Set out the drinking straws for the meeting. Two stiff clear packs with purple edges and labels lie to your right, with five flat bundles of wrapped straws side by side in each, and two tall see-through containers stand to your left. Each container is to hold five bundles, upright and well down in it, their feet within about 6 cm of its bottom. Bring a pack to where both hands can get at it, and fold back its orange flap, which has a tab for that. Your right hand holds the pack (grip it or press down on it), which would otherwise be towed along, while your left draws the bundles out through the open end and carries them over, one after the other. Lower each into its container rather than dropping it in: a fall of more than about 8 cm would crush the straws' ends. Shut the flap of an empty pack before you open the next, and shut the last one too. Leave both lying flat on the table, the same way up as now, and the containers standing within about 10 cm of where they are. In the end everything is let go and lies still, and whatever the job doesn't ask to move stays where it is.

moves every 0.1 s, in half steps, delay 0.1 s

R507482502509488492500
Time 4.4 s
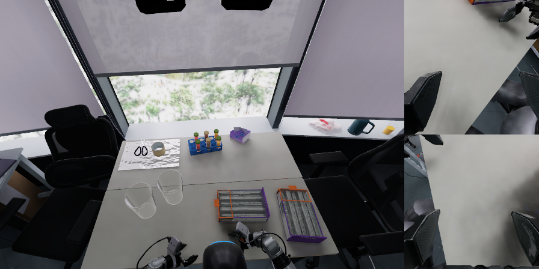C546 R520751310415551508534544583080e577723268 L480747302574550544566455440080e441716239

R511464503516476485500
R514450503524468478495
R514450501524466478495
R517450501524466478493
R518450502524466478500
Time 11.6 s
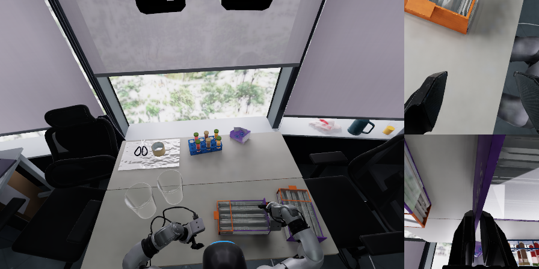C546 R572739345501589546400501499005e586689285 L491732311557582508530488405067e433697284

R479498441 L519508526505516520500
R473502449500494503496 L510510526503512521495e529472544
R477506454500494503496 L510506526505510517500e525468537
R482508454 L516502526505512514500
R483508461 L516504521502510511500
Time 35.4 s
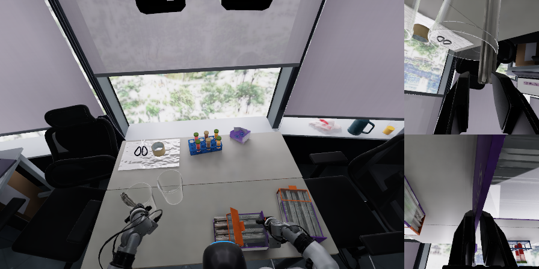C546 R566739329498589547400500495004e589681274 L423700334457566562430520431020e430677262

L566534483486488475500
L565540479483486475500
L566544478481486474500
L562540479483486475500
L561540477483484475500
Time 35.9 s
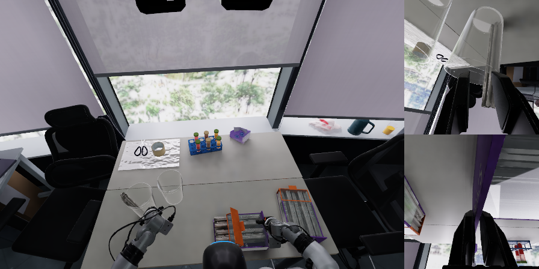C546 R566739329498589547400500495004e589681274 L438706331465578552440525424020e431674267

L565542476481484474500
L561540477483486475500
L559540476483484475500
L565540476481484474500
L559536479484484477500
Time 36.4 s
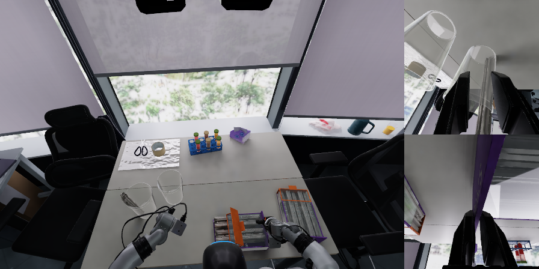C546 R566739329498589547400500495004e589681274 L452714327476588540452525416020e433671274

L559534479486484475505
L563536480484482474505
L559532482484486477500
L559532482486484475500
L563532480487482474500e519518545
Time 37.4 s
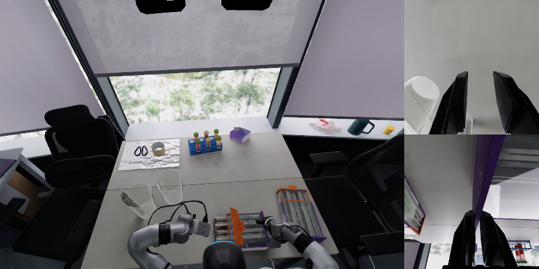C546 R566739329498589547400500495004e589681274 L481729318505599515477515404024e443674295

L563524489488482475500
L559522487488484478500
L559520490488484478500
L556520493490484477500
L557522491490486477500
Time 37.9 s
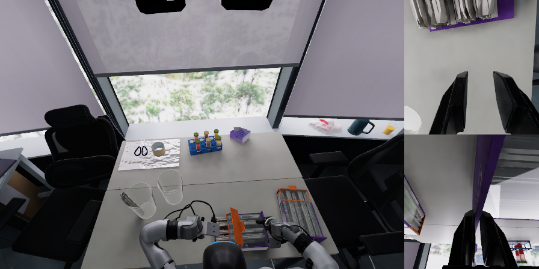C546 R566739329498589547400500495004e589681274 L494736315520598506490508401024e448684302

L533510497496490487500e512512508
L527506500496492490500e508498506
L523508495495492491500
L529514490492494488500
L523510493495494491500
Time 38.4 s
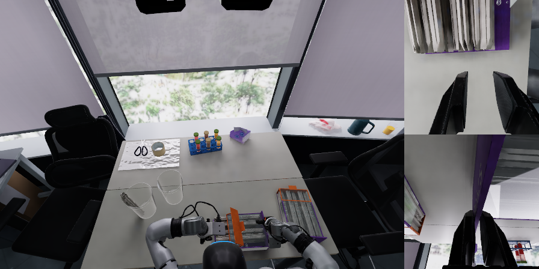C546 R566739329498589547400500495004e589681274 L503739313530595502498503400024e451689304

L517506498496496493500
L516504497497496494500e503490503
L514504498497496494500e501486501
L515506492496498496500
L513508494496498496500
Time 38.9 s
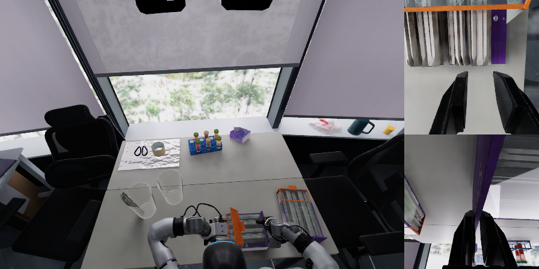C546 R566739329498589547400500495004e589681274 L507741313535594501501500400024e453691305

L510504496
L503504497
hold
hold
hold
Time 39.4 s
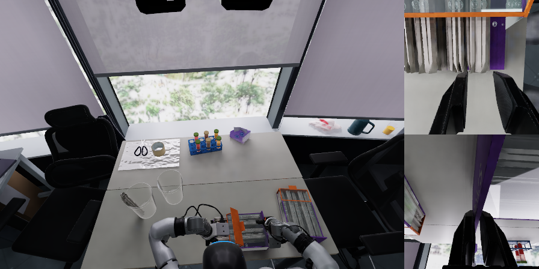C546 R566739329498589547400500495004e589681274 L509742312537593500502499400024e453692305

hold
hold
hold
hold
L506520500
L514540501501498499500
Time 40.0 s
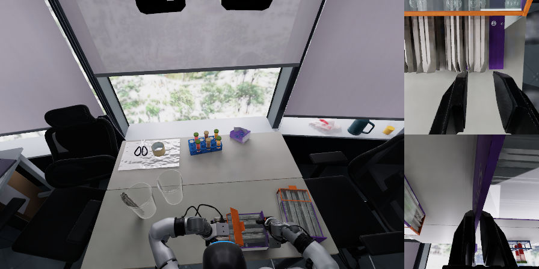C546 R566739329498589547400500495004e589681274 L509742312537593499502498400024e454692305

L522558504
L525564507
L517544506501500501476
L507522507503500500476
L499506501500500500487
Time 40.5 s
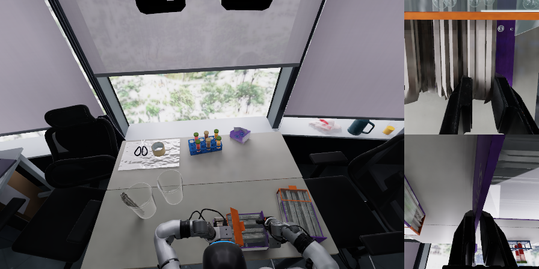C546 R566739329498589547400500495004e589681274 L513752312537593499503498400011e457699306

L500504500501500501492
L500504500501500501492
L500504500501500501492
L483504499
L469504499
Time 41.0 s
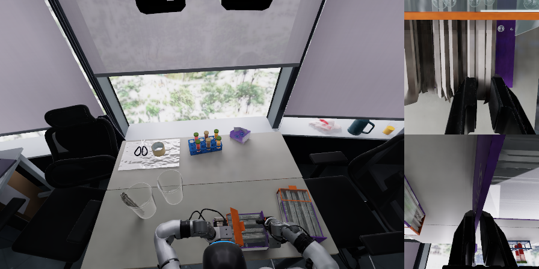C546 R566739329498589547400500495004e589681274 L513752312538593499503498400008e456698305

L442502499
L418504499
L418506499501500507492
R504502499 L415508499501500507492
R507500499 L407508498501498510493
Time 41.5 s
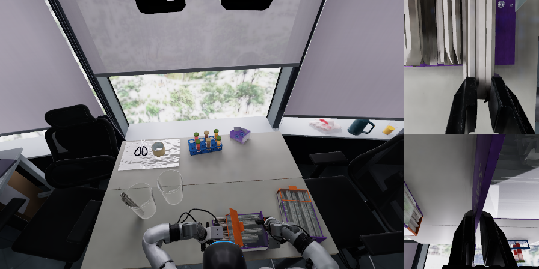C546 R566739329497588546400499494004e589681274 L503751312542591499501498400008e446695300

R507500499 L411510497500498508493
R508500500 L407512498499498511493
R510502499 L401512498498498510493
R510502499 L407512498499496511493
R511500501 L404512498499494511493
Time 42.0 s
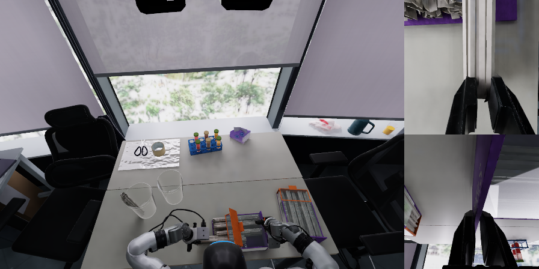C546 R565740329496588546400498494005e589681274 L488751311542591499500500400008e436689290

R511500501 L404510498498496510493
R511500501 L409508499498496507493
R510500499 L412504499500496508493
R510500499 L411498497500496508493
R510502499 L418496499500498508493
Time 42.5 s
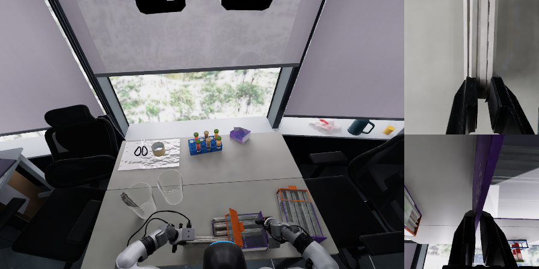C546 R565739329496588546400498494004e589681274 L471752311539592500502500400007e431685279

R510500499 L438460494498502518493
R510500499 L448422493496502531493
R510502499 L454392494498500545493
R510500499 L466386493496500547493
R510500499 L481396509501508545493
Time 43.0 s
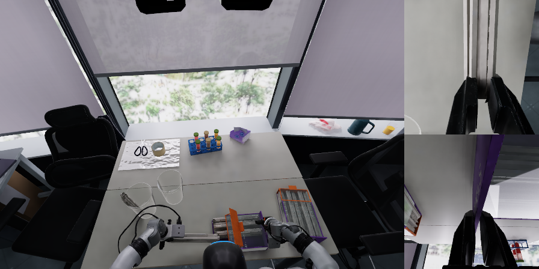C546 R565739329496588546400498494004e589681274 L458738311520598500502500400007e431678274

R510500499 L491404532502516541493
R510502499 L506422557505526536493
R510500499 L511432571510528532493
R510500499 L512442576508530530493
R510502499 L512450570503530530493
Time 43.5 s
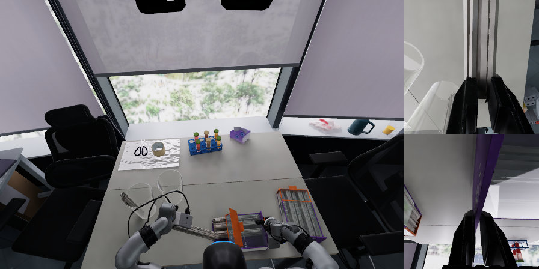C546 R565739329496588546400498494004e589681274 L460718322493600506481505402007e436674284

R510502499 L511458568500530530493
R510500499 L512456570503530527493
R510500499 L509448570504532526493
R510502499 L505438571509532527493
R510502499 L489422562514530528493
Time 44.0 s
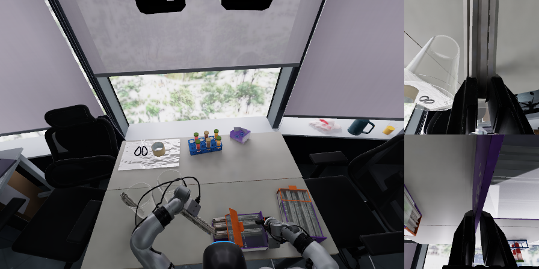C546 R565739329496588546400498494004e589681274 L465707338474595515453502412007e448663293

R510500499 L476412551517526528493
R510500499 L454400536521522529493
R510502499 L442394528527520532493
R510500499 L431388517530520533493
R510502499 L424384512530516533493
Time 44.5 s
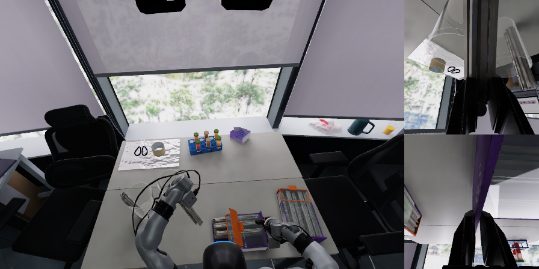C546 R565739329496588546400498494004e589681274 L460686347461585536435503424007e454655292

R510500499 L423382510531516534493
R510502499 L422382509531516534493e500476467
R510500499 L416392509532518533493e497480467
R510500499 L406406510530516533493
R510502499 L403440510524512529493
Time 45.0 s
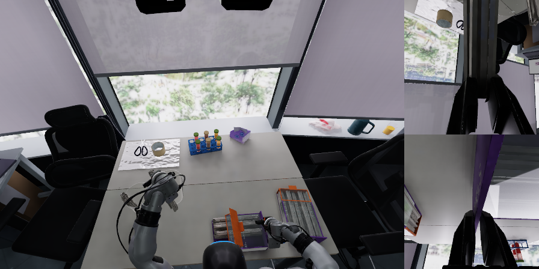C546 R565739329496588546400498494004e589681274 L444661350452562562423505436007e452651284

R510502499 L403460510521508527493
R510500499 L409472507520506522493
R510500499 L440480506513504518493
R510500499 L449488503511502515493
R510502499 L455494503508502512493
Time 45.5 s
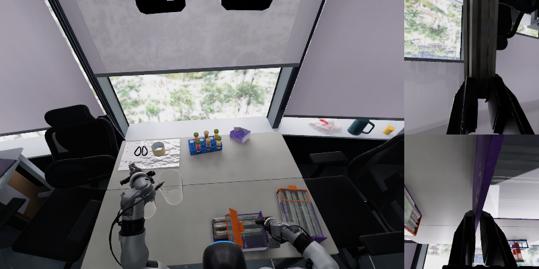C546 R565739329496588546400498494004e589681274 L428654352451545574418503443007e447653280

R510502499 L452498503508502512493
R510500499 L463496504508502512493e482518501
R510500499 L467498503507502510493e483518502
R510500499 L479492503507502507493
R510502499 L484488503507502507493
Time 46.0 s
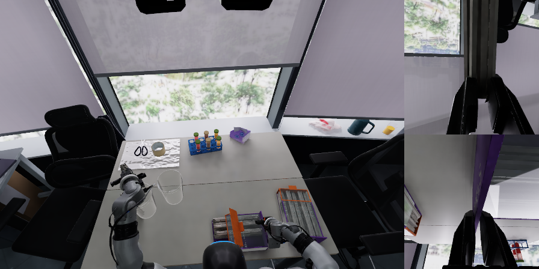C546 R565739329496588546400498494004e589681274 L419655352450538578416501445007e443656279

R510500499 L484496503504502507493
R510500499 L481498503503500506493
R510500499 L483498505503500506493
R510502499 L484498503
R510502499 L489500502
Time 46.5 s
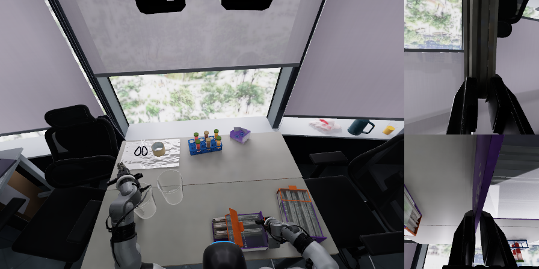C546 R565739329496588546400498494004e589681274 L417654353451535580415500448007e442657279

R510500499 L492500500
R510500499 L496500501
R510500499 L496500501
R510500499 L496500501
R510500499
R510502499
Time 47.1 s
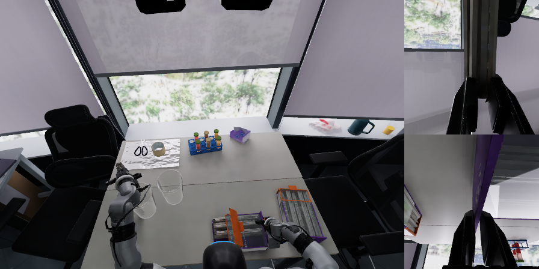C546 R565739329496588546400498494004e589681274 L415654353450534580415500447007e442658279

R510502499
R510500499
R508500500
R510500499
R510502499
R510500499
R510500499 L499530501
R510500499 L494560503
R510502499 L501572504499504499493
R510500499 L510570508500506497493
R510500499 L507572507
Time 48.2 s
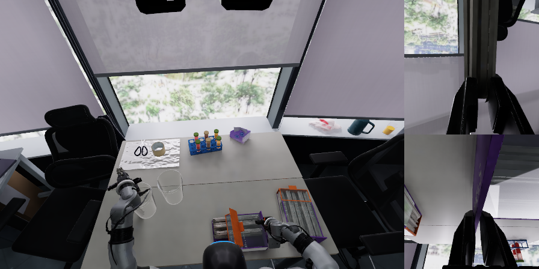C546 R565739329496588546400498494004e589681274 L413664353449535578416499446007e437663276

R510500499 L504562504
R510502499 L507560505503504497493
R510502499 L504564504502502496493
R510500499 L501550504
R508500500 L501546504
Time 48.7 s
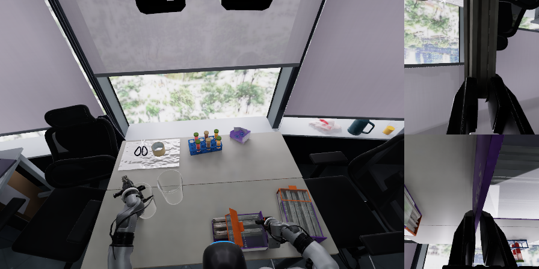C546 R565739329496588546400498494004e589681274 L412680353450538578416500446007e433669273

R510500499 L500554503503502497493
R510502499 L494564500504502496493
R510502499 L494556500506502495493
R510500499 L490546495507502493493
R510500499 L489540494507502493493
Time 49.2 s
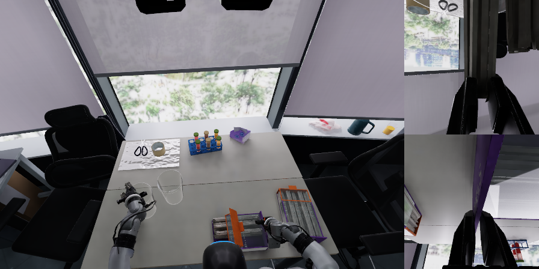C546 R565739329496588546400498494004e589681274 L411694353451539578416502446007e432672271

R510500499 L488532492507502493493
R510500499 L489526494507502496493
R510502499 L493516495507500496493
R510500499 L496510498506500497493
R510500499 L499500499506500497514
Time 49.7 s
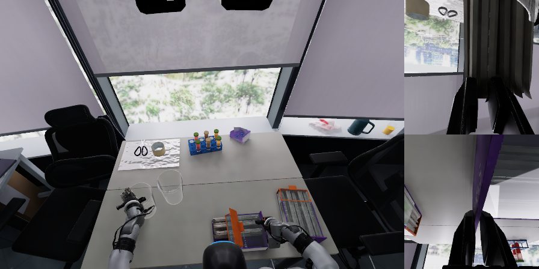C546 R565739329496588546400498494004e589681274 L408702352453539579416506447007e431674270

R510500499 L500496500503500497514
R510502499 L500494500503500497511
R510502499 L500494500
R510500499 L500494500
R510500499 L500494500
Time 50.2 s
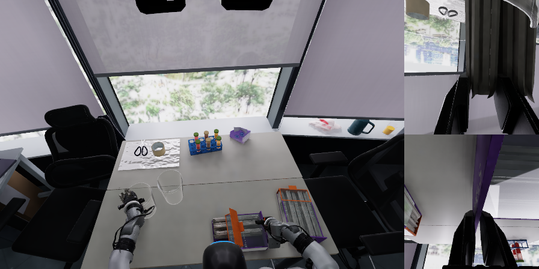C546 R565739329496588546400498494004e589681274 L408702351453538580416507447020e431675269

R510500499 L501494501
R510500499 L514482477498496491500
R510502499 L528472453492492483500
R510500499 L541470441487492477500
R508500500 L559486443480492475500
R510500499 L569494445477488472500
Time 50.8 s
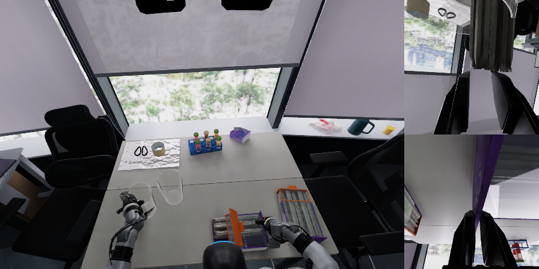C546 R565739329496588546400498494004e589681274 L411697344452545575421514441020e430677264

R510502499 L557500462483492478500
R508500500 L561516475484492477500
R510500499 L566530480484490474500
R510502499 L563528486487490477500
R510500499 L563536486486488475500
